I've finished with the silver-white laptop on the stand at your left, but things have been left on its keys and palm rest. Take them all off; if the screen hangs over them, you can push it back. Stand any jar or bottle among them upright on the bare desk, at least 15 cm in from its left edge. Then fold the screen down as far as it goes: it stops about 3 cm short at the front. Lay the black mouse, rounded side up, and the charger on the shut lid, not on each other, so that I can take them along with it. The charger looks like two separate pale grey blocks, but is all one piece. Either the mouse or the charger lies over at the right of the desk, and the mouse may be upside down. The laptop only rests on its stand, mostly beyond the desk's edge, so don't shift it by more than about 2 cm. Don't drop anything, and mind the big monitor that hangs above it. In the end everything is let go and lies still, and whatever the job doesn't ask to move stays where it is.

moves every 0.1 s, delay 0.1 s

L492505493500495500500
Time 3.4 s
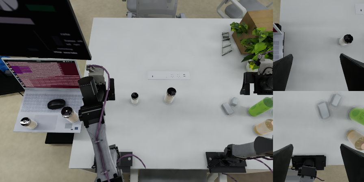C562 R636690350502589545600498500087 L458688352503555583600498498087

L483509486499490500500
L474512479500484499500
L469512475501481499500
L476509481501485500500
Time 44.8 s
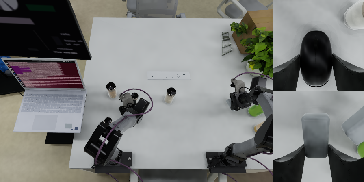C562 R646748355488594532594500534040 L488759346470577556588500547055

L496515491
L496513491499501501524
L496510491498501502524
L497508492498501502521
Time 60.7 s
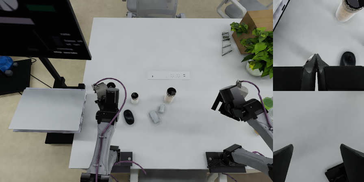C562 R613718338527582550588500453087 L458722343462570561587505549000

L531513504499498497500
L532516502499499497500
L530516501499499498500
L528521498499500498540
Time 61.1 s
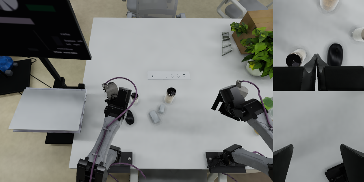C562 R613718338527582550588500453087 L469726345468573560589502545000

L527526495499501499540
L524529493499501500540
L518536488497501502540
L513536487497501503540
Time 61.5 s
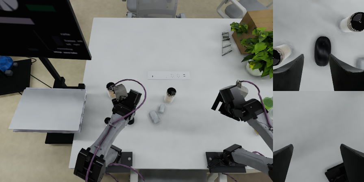C562 R613718338527582550588500453087 L482733345475576560592498540055

L509533486498501503523
L506529487498501504506
L501522489499500504500
L499520491499500505500
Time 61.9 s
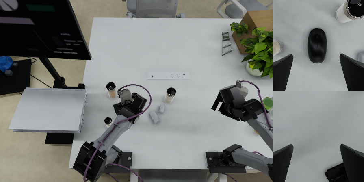C562 R613718338527582550588500453087 L487740343478577559593498536086

L498519491499500505500
L497519491499500505500
L496518491499500505500
L496517491500500505500
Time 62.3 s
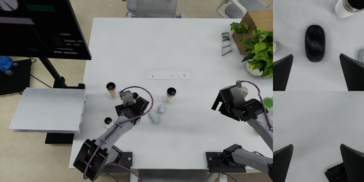C562 R613718338527582550588500453087 L489743342479578559594498535086

L496517491500500505500
L496517491499500505500
L494514492499499505500
L493512493500499505500
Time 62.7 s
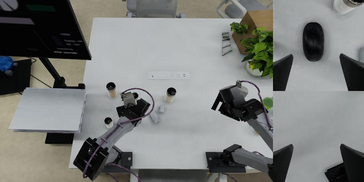C562 R613718338527582550588500453087 L490746340480578559594499533086

L493510494500499504500
L492509494500499505500
L492509494500499505500
L492509494500499505500
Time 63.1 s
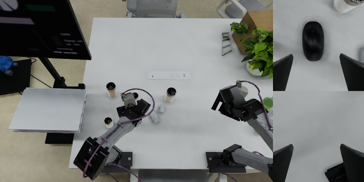C562 R613718338527582550588500453087 L490747340480578559594499533086

L493507496500499504500
L496503498
L498501500
hold
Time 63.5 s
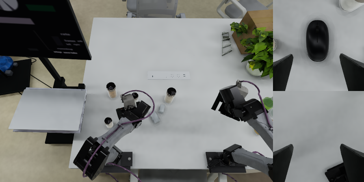C562 R613718338527582550588500453087 L489748339477577559594502534086

hold
hold
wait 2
L499511504
L498521508500500499500
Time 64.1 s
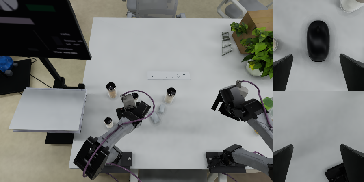C562 R613718338527582550588500453087 L489749339477577560594502534086

L494528508499500499500
L492529507
L493524504497502500500
L495519502496502501500
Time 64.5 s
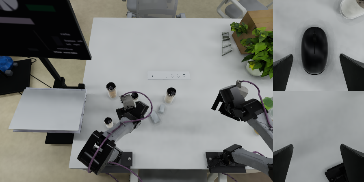C562 R613718338527582550588500453087 L488757343477575562593499536086

L497516501496502501500
L498516503497502500500
L498511501497502500484
L498506498497502500484
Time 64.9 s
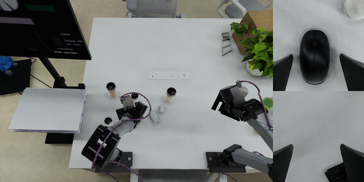C562 R613718338527582550588500453087 L488762345477576561593500536086

L499502499498502500490
hold
hold
hold
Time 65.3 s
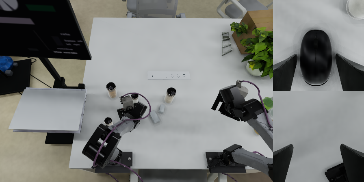C562 R613718338527582550588500453087 L487763344477576560594501535071

L500501499498502499460
L500501499498501499460
L500501499499501500460
L500501499499501500460
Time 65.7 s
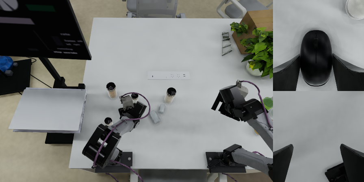C562 R613718338527582550588500453087 L487763345478577560594500535055

L500501499499501500460
L500491499
L500481498
L502467502
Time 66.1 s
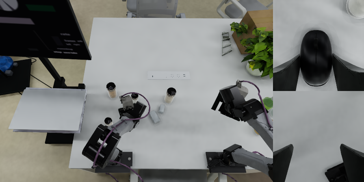C562 R613718338527582550588500453087 L486763343477578558594503534055

L506456510505499497490
L510452518508499496490
L509455517509499496490
L507468514507499497490
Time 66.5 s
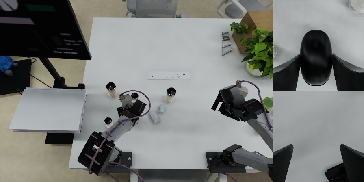C562 R613718338527582550588500453087 L485756341477580555594505533055

L506477513507498497490
L506482512506498497490
L505484511506498498490
L506484512506498497490
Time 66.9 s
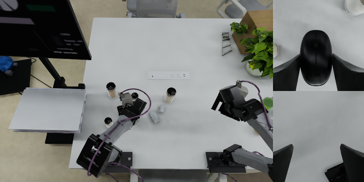C562 R613718338527582550588500453087 L486752341477580555594505533055

L506484512506498497490
L504487510506498498490
L502492505504499499490
L500495503
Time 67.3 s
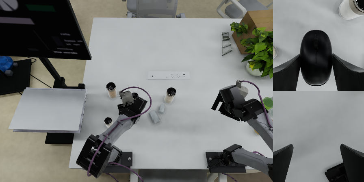C562 R613718338527582550588500453087 L487749343478579558594502533055

L500497503
L500498502
hold
hold
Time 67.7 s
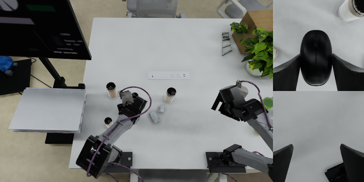C562 R613718338527582550588500453087 L487748344478578559594501534055

hold
hold
hold
hold
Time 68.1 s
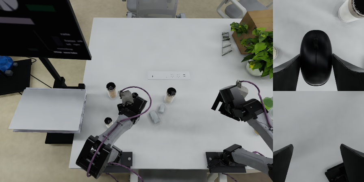C562 R613718338527582550588500453087 L487748344478577559594501534055

L488491505498500500490
L476481509496499500490
L464471513493501500490
L461468514490504499490
L458469514489507499490
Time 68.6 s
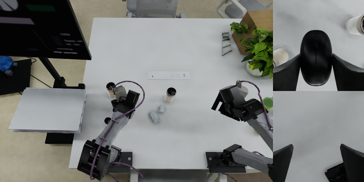C562 R613718338527582550588500453087 L479742348474578557592501540055

L458471513489509499490
L463480510489510499490
L469487507490511498490
L473490506491511497490
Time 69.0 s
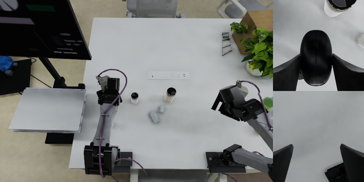C562 R613718338527582550588500453087 L462729353472582551590503543055

L472492505492510497490
L470492506494509497490
L470493506494509497490
L469494505495509496490
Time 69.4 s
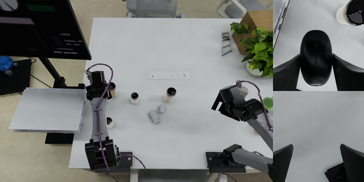C562 R613718338527582550588500453087 L447722355474584547591505542055

L468495505496509496490
L469496504496509496490
L469497504497509496490
L468498504498509496490
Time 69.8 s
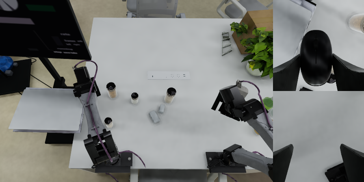C562 R613718338527582550588500453087 L435719356474585545591505542055

L467499503498509495490
L467500501498509495490
L467500501499509496490
L468500500500508496490
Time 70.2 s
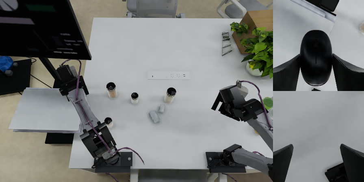C562 R613718338527582550588500453087 L421715356475586544591505541055

L467501499501508497490
L466502498501508496490
L467503497501508496490
L467505497502508497490
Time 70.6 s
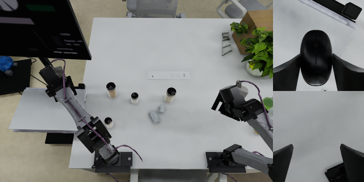C562 R613718338527582550588500453087 L405713354475586545591505540055

L467505496502508497490
L467505495503508497490
L466506495503508497490
L467507494503508497490
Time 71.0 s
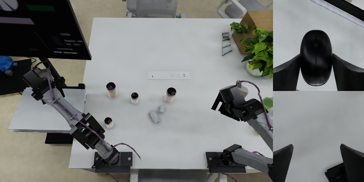C562 R613718338527582550588500453087 L393712351474584547591506540055

L467507495504508497490
L467510495504508497490
L466512495504508497490
L472514497504507497490
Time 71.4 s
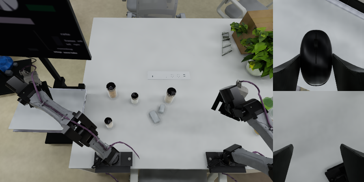C562 R613718338527582550588500453087 L377712346473583549592507540055

L481525499504507497490
L488534502504507497490
L497538504503507495490
L506542502501506492490
